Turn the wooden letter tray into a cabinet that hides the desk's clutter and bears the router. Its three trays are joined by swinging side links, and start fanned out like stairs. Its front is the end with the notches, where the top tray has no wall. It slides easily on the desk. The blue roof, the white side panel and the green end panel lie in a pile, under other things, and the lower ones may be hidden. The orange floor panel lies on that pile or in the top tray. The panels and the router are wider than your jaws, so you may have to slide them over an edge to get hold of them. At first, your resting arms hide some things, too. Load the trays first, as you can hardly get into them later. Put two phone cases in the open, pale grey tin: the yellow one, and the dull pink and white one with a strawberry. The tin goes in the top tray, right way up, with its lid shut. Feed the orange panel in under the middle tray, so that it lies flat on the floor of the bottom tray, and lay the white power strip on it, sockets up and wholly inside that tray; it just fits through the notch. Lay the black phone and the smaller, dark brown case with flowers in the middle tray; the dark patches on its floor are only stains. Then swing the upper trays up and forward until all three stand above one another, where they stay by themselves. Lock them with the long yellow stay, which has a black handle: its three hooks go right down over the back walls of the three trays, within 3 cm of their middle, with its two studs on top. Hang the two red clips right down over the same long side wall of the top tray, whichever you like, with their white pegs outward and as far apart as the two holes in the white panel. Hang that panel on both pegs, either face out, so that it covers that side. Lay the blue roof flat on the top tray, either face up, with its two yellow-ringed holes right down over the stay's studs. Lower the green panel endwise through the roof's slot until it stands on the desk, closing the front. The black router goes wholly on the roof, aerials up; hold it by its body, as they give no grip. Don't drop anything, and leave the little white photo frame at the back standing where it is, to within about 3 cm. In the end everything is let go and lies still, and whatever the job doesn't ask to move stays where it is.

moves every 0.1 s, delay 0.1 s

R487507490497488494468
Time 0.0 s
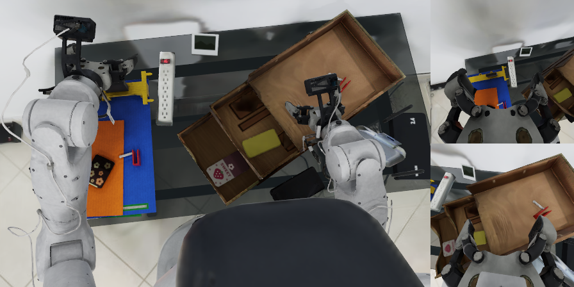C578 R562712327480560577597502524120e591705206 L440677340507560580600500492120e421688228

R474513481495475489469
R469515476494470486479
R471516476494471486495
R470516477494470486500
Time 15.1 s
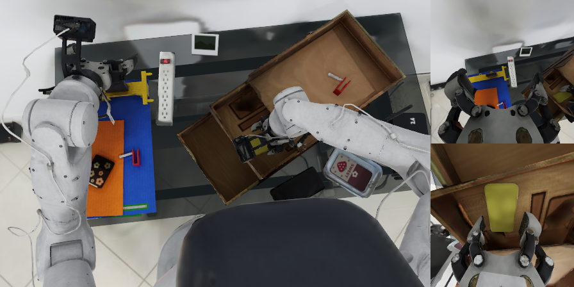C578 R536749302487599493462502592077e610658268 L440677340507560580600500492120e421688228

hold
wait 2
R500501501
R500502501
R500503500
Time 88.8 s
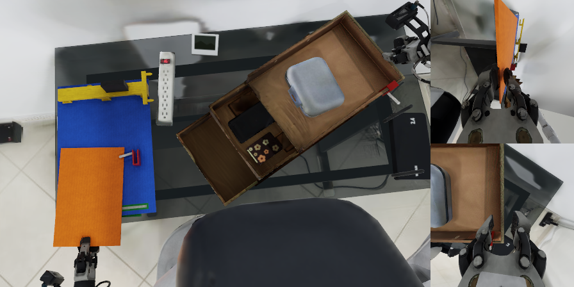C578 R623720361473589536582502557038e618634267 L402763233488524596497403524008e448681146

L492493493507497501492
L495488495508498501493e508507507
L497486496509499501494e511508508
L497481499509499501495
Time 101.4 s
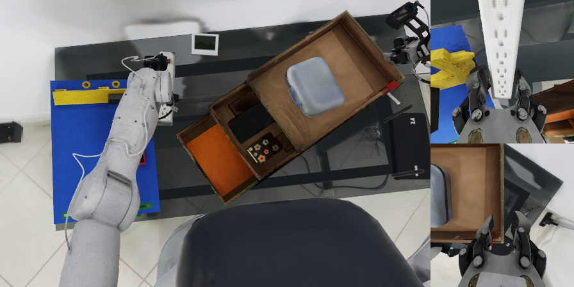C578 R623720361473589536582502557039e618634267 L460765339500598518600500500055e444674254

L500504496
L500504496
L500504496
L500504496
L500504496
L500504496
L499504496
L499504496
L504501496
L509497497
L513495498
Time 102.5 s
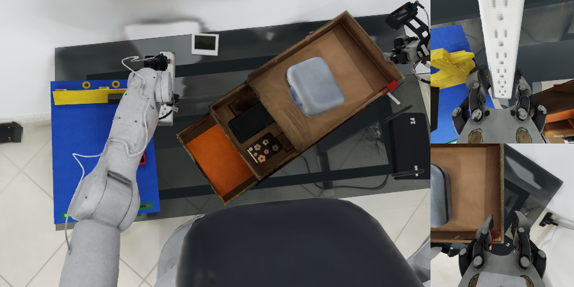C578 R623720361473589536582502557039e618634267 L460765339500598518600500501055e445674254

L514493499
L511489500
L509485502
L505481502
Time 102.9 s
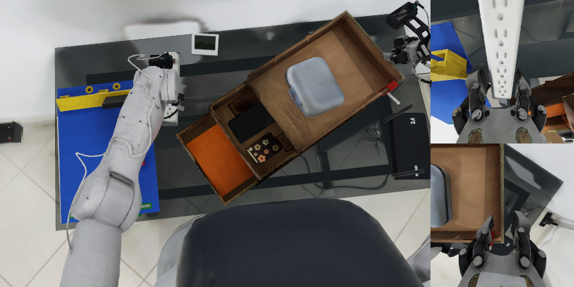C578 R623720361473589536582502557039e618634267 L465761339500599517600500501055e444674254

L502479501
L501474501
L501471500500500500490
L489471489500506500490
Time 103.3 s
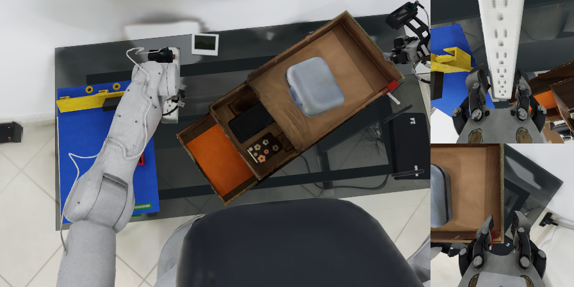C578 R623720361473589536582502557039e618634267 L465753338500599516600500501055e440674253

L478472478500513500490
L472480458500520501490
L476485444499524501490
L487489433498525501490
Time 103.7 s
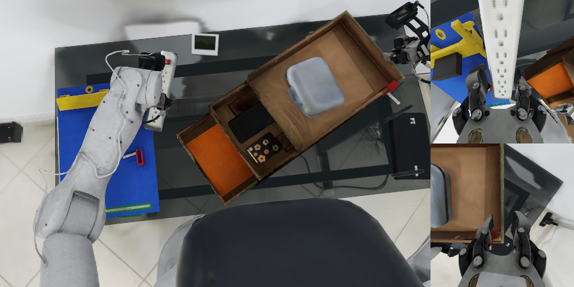C578 R623720361473589536582502557039e618634267 L457743326502599515598501480055e424676244

L493491430499523501490
L504494427499523500490e456493460
L508498426498522501490e462489463
L517501430498524501490
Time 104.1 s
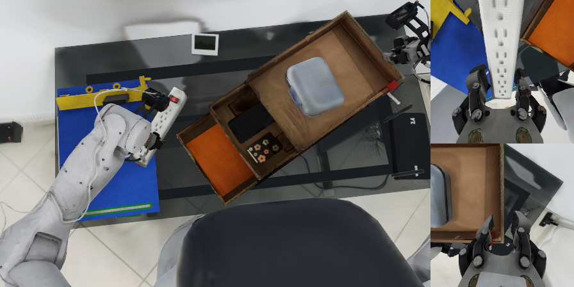C578 R623720361473589536582502557039e618634267 L456740298505599512587501450055e406677228

L524504432498525501490
L536509442498526500490
L544513451498526500490
L530508473499516500490e506503506
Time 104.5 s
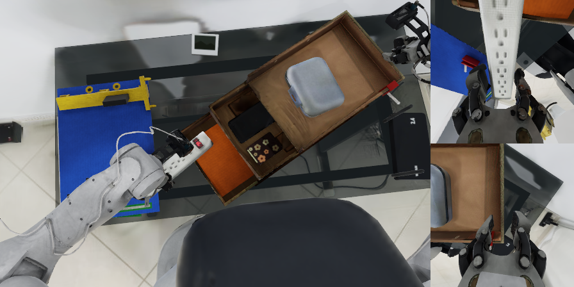C578 R623720361473589536582502557039e618634267 L466743274507600507564501423055e400676220

L512502489499505500490e501498505
L500498502
hold
hold
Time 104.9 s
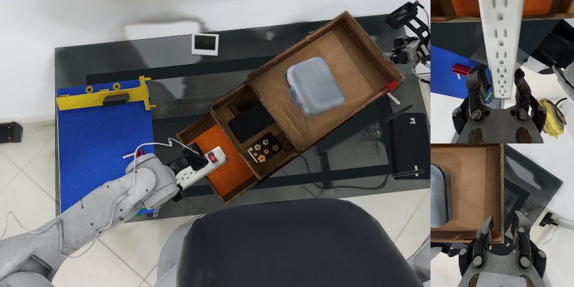C578 R623720361473589536582502557039e618634267 L472744269507600505557500418055e402677221

hold
L505508503
L509518506
L512523507
L511523505e509503509
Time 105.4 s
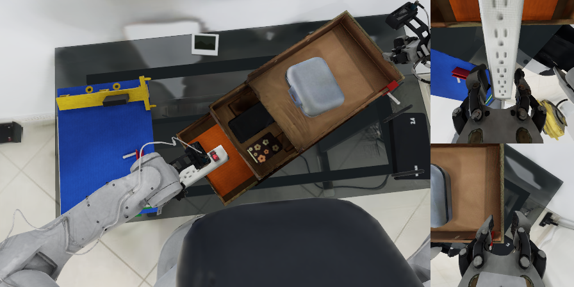C578 R623720361473589536582502557039e618634267 L474749271507600506557501418055e404678222

L507520502e505500507
L502516502
L507510505500500499490
L514505508
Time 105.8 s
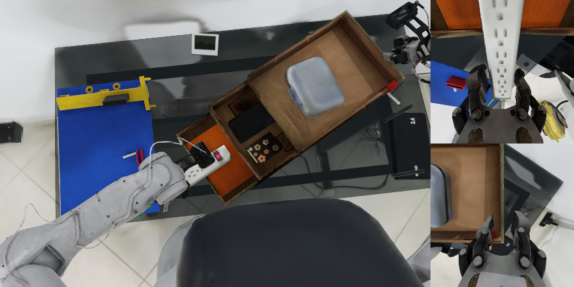C578 R623720361473589536582502557039e618634267 L476756273507600505557500418055e407679225

L517503510501501499490
L517502511
L516502511501500499490
L517502512
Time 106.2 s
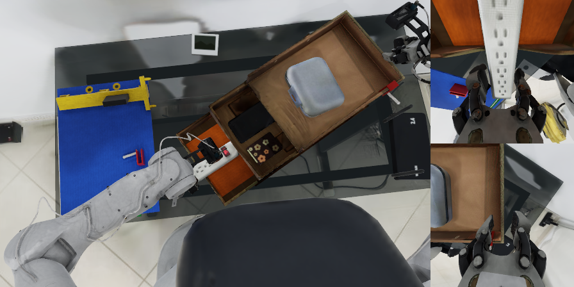C578 R623720361473589536582502557039e618634267 L482757276508599506557500418055e412682228

L516502512501500498490
L517502511
L517502511
L519502513
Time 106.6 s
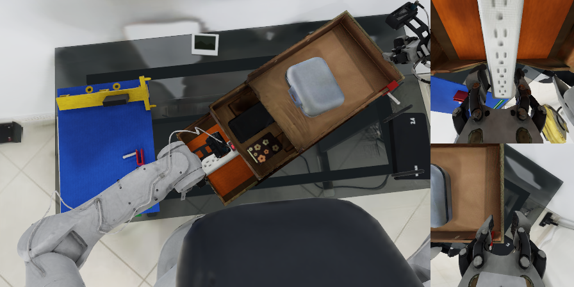C578 R623720361473589536582502557039e618634267 L489758281510599507557500418055e417683232

L519502513501500499490
L518501513
L519501512
L520501514
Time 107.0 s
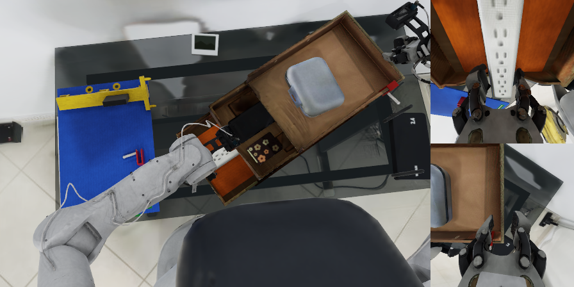C578 R623720361473589536582502557039e618634267 L496759286511599508557500418055e424684236

L521501514501500499490
L521501514e521504506
L521501514
L521500513500500498490
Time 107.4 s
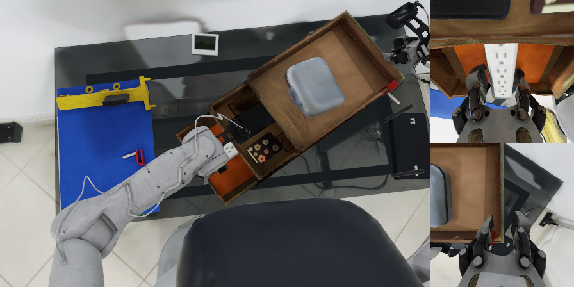C578 R623720361473589536582502557039e618634267 L503759291511599509557501418055e432685239

L517502512
L514503510501500497490
L508502506
L503501502
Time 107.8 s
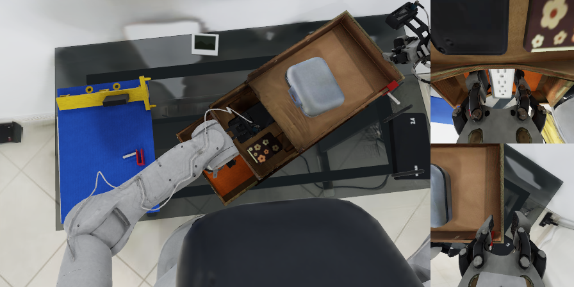C578 R623720361473589536582502557039e618634267 L510760295514599510557500418055e438685242

L501500501
hold
L501499501501500500514
L501499501501500500511
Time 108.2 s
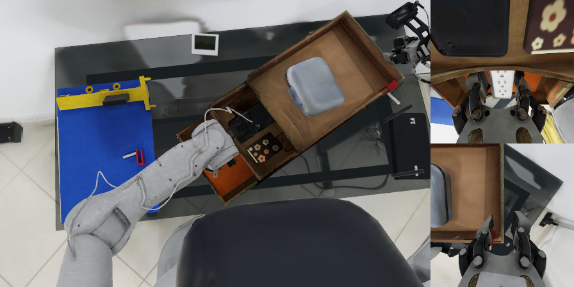C578 R623720361473589536582502557039e618634267 L510760296514598510557500418055e438685242

L500499500500500500510
hold
hold
hold
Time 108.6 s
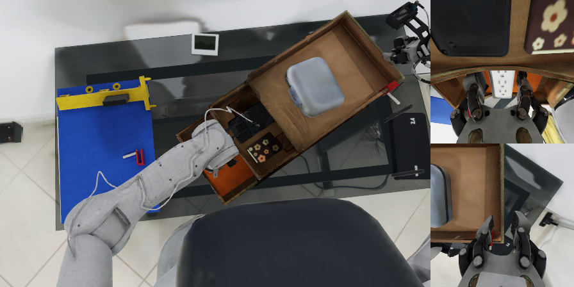C578 R623720361473589536582502557039e618634267 L510760296514598510557500418065e437685242

hold
L498482498
L495465496
L489456500502501499500
L483458502503501499500
L468472511508504498500
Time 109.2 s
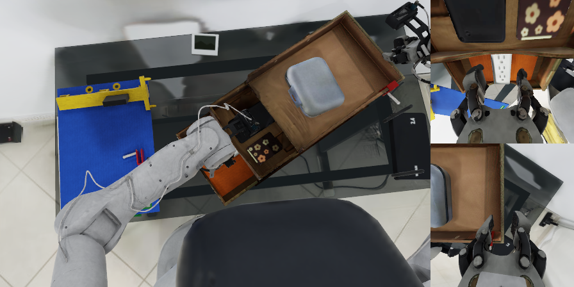C578 R623720361473589536582502557039e618634267 L507747295515598510556500417065e431683242

L457485519512508497500
L443494523513510497500e445483481
L439495524514511497500e446480476
L435495525514510498500
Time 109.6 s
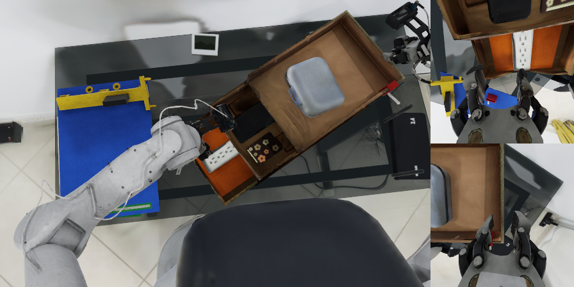C578 R623720361473589536582502557039e618634267 L490740303522594525545513412065e415677236

L437495525514510497500
L437496525514510497500
L435496524514510497500e471486467
L434497524514510497500e478489470
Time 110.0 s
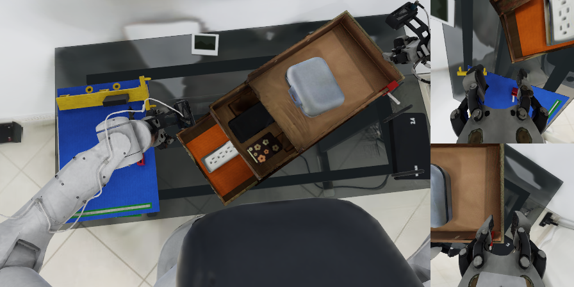C578 R623720361473589536582502557039e618634267 L466736314532586540530531410065e398669225

L434498524513509497500
L433498524513509497500
L433498525514510497500
L434498525513509498500
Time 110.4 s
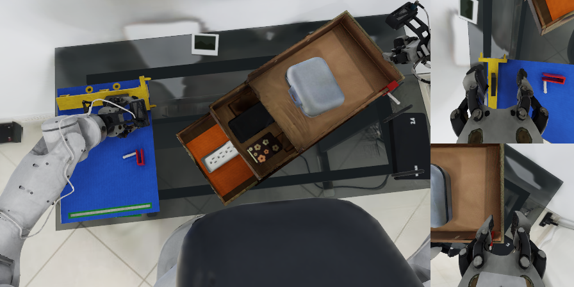C578 R623720361473589536582502557039e618634267 L443733323545573551517549415065e391664217

L437499524512508498500
L461508519508505499500e509508513
L483519514503501500500e514515514
L501514506
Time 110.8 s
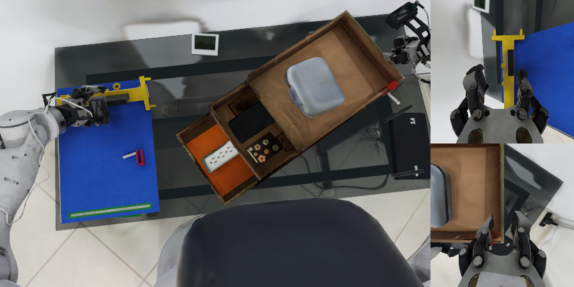C578 R623720361473589536582502557039e618634267 L423734332552564557509561422065e392662220

L498507501
L498502500
L498502500
hold
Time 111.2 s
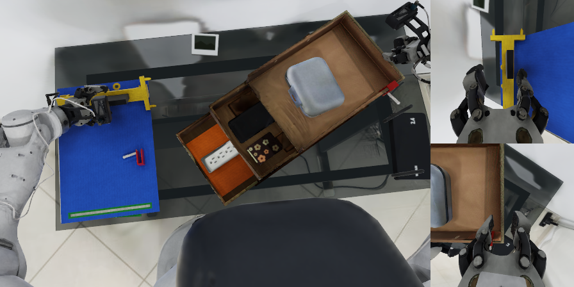C578 R623720361473589536582502557039e618634267 L423736333552564557510561422065e394665222

hold
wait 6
L504506498500500500494
L507513497500500500494
L509518496
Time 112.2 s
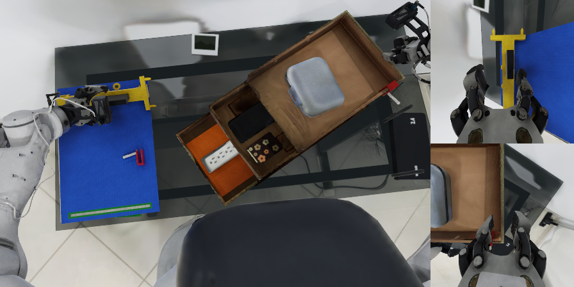C578 R623720361473589536582502557039e618634267 L424737333552563557510562422062e394665222

L508519497
L506518503
L505518508
L504514511
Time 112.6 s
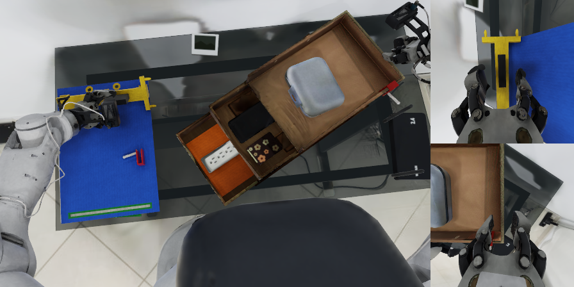C578 R623720361473589536582502557039e618634267 L427745334552564557510561422060e398669225

L503512511
L502510509
L502509508
L501505505
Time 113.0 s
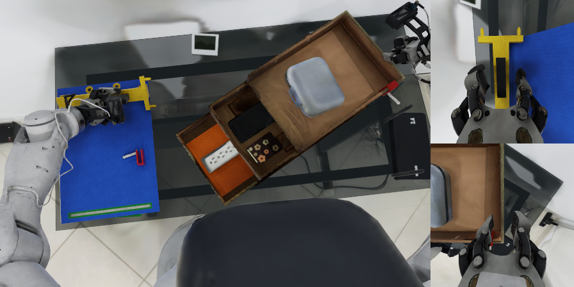C578 R623720361473589536582502557039e618634267 L429749337552564557510561422060e402671229

L500502502
hold
hold
L500499500500499500460
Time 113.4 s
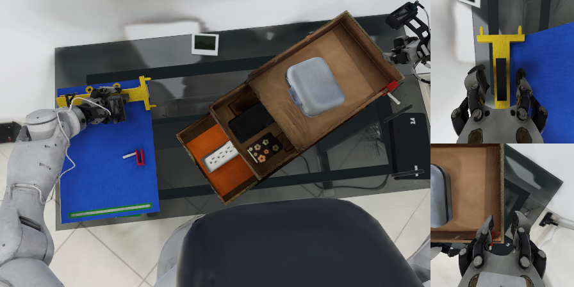C578 R623720361473589536582502557039e618634267 L429750338552564557510561422060e403671231

L500499500500499500460
L500500500500500500460
L499500499500500500471
L499500500500499500483
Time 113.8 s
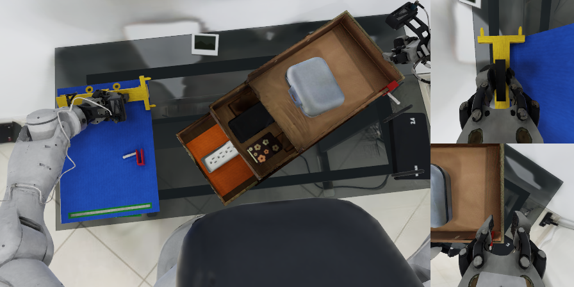C578 R623720361473589536582502557039e618634267 L429750338552564557510561422017e403671231

L499500500500499500483
L499500500500500500483
hold
hold
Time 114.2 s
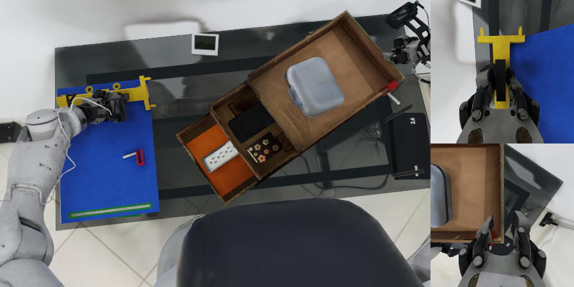C578 R623720361473589536582502557039e618634267 L429750338552564557511561422017e403671231

hold
hold
L499492500
L499484500
L501466500500499499490
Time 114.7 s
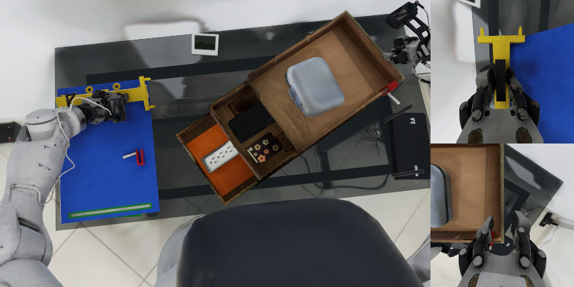C578 R623720361473589536582502557039e618634267 L429749338552564557510561421017e402670230

L504453499
L513441495497499498490
L521436491494498498490
L534438487494498498490e489494485
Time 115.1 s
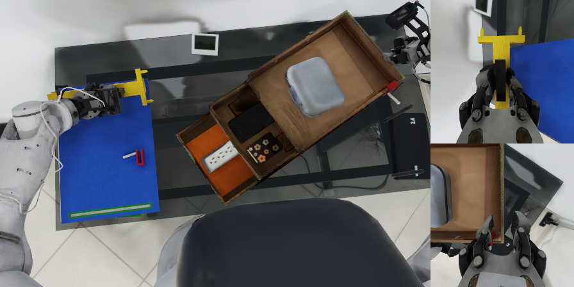C578 R623720361473589536582502557039e618634267 L431731336551567555514556419017e395665224

L542443483494498497490e494498488
L553454476494499496490
L557462473495499498490
L562470470495499498490
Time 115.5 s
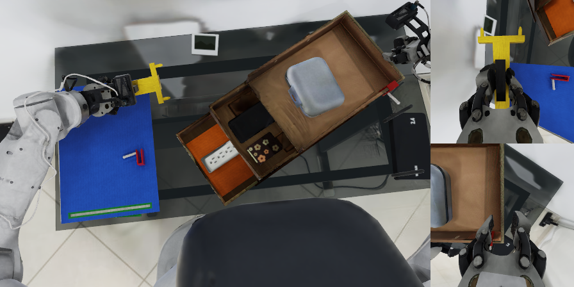C578 R623720361473589536582502557039e618634267 L448711329551570550520547414017e393664220

L565474470495500498490
L566480470495500498490e508505512
L567484469496500498490
L567488468496500498490
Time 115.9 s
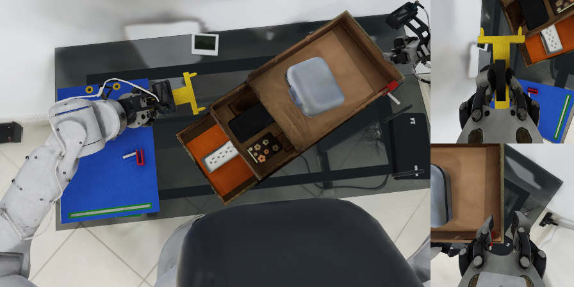C578 R623720361473589536582502557039e618634267 L473703318551573546525539411017e396667223

L568489467496500498490
L568492467496500498490e536528520
L569494466496501498490e543529520
L569498466495500497490
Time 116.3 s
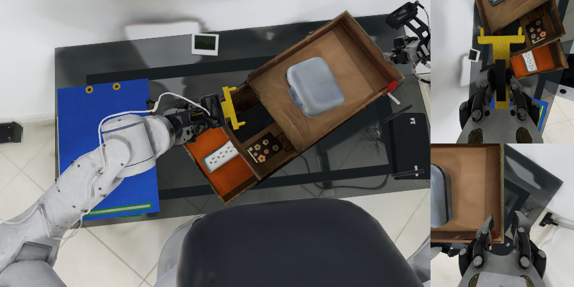C578 R623720361473589536582502557039e618634267 L498700307551575543528533410017e406674231

L568500466495500497490
L568502466495500497490
L567504466495500498490
L565511467494499498490
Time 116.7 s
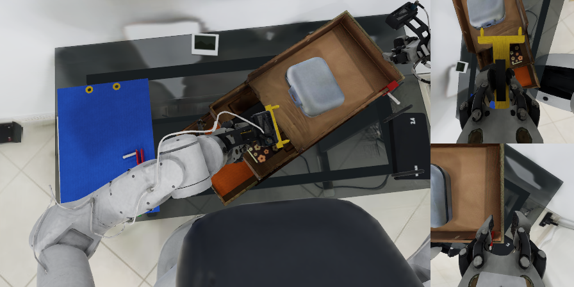C578 R623720361473589536582502557039e618634267 L528701293553576538531525408017e427683239

L564515468494499498490e548507510
L562523468493499498490e547508504
L561526469493499498490
L555536471491498498490
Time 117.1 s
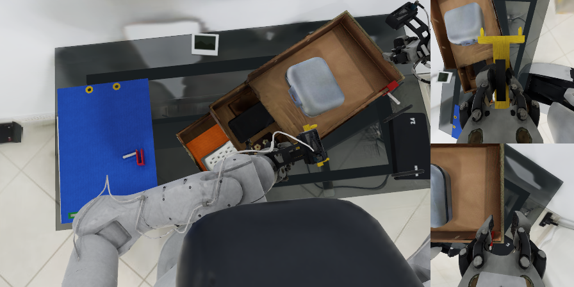C578 R623720361473589536582502557039e618634267 L550708284554577534534517408017e444687241

L549544474490498498490
L536556480491497498490e530519468
L528562483491497498490e525520462
L515558486492498499490
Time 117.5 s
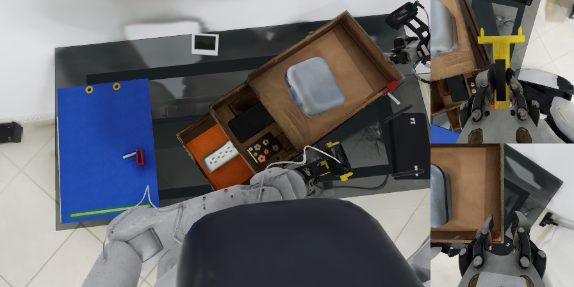C578 R623720361473589536582502557039e618634267 L569726276556578528538506408017e458692234

L507546493496499499490
L502524497e505506485
L500509497e505504489
L502499498
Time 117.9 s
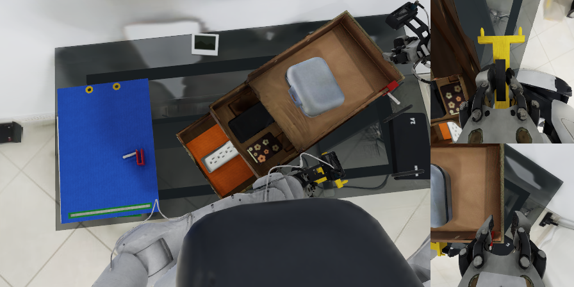C578 R623720361473589536582502557039e618634267 L571741273556579525539501408017e461695227

L501499499
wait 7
L501510500
L501521500
L498527499
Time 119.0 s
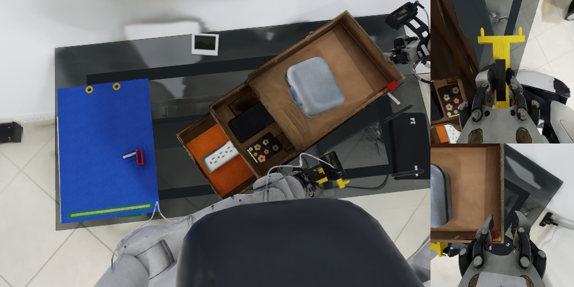C578 R623720361473589536582502557039e618634267 L572743274557578525539500408017e462696225

L498524498e506505485
L499517499e508505484
L500514498
L500507500
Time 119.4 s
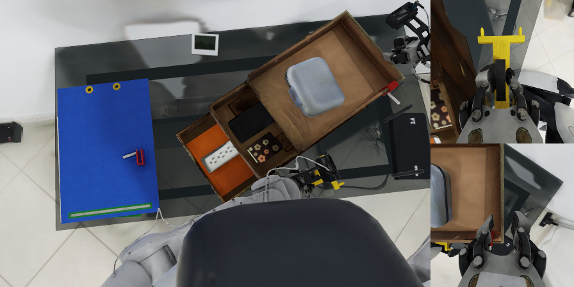C578 R623720361473589536582502557039e618634267 L572751273557579524539501408017e464697221

L499503501
hold
hold
L499501500500500501523
L499500500500500500523
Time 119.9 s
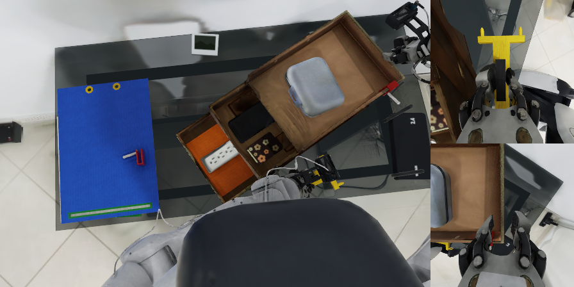C578 R623720361473589536582502557039e618634267 L572752273557579524539500408018e464697221

L499500500500500500520
L498500500500500500505
L498501500
L498502500
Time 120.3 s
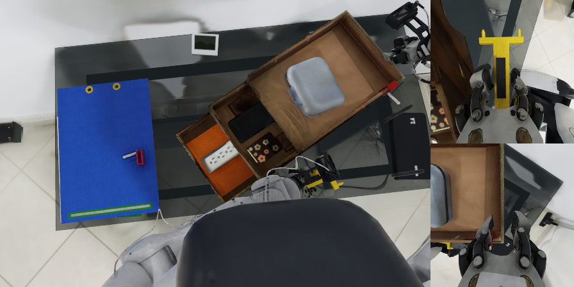C578 R623720361473589536582502557039e618634267 L572751273557579524539500408039e464697221

L498502500
L498502500
L498502500
L498502500
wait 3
R500509500 L500486499
R500518500 L501471500
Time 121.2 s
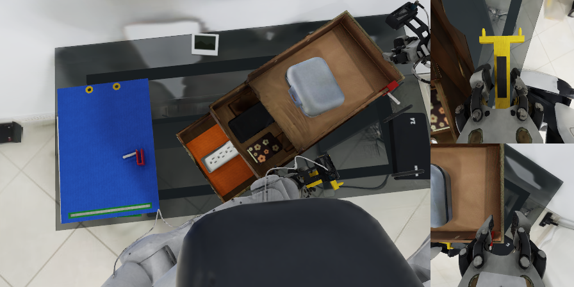C578 R623720361473589536583502556039e617635267 L571751273556579524539500408039e464697221

R499523499 L502461501
R499522499 L502460502e508499498
R499519500 L503474501e507500496
R499517500 L503490500
